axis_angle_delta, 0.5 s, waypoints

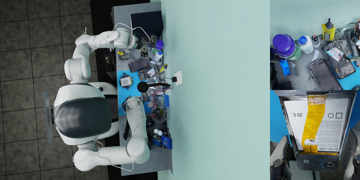R 289 15 82, 1 4 -100, 32 -95 -3, 72. L 457 343 341, 80 -22 -55, -28 -96 -3, 120. Camera 276 14 1510, 3 8 -100, 99 -12 2

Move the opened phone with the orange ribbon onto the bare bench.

right position: -0.9 -3.3 6.5; rotation: 0.04 -0.01 -1.00 11.2; gripper: 5.8
left position: -0.1 0.1 -0.3; rotation: 0.76 0.66 -0.02 0.7
